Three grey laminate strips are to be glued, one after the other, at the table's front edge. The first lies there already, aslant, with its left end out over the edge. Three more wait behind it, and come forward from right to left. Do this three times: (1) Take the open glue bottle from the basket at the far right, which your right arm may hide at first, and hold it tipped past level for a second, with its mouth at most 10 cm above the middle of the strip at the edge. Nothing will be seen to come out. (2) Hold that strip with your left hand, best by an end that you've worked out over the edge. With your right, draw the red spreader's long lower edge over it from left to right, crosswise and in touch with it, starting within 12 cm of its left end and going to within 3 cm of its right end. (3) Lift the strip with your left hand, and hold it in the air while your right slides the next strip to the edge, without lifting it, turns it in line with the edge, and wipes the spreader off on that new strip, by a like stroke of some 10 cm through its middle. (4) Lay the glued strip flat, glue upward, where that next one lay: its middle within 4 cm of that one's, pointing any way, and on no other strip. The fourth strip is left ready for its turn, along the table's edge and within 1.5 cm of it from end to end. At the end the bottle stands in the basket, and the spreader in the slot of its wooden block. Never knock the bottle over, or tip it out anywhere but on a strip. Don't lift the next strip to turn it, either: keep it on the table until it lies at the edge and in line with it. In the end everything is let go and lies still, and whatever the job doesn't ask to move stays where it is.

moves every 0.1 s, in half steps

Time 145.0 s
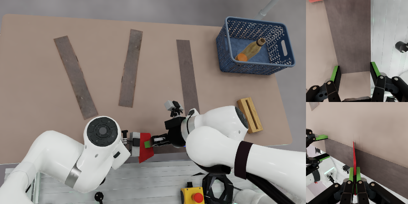C568 R537706281440579488578561515005e643582230 L498717278500600500508500400064e451585192

R544502502501500490495
R544502502499500490495
R544504500499502490495
R546504501499502490495
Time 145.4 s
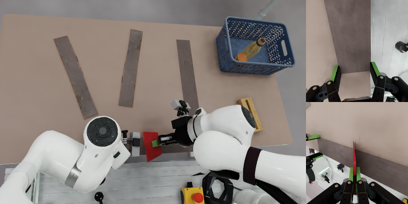C568 R544705281444582489581557514005e647581227 L498717278500600500508500400064e451585192

R546504501501502490495
R546504501499502490495
R546504501499502490495
R546504501500502488495
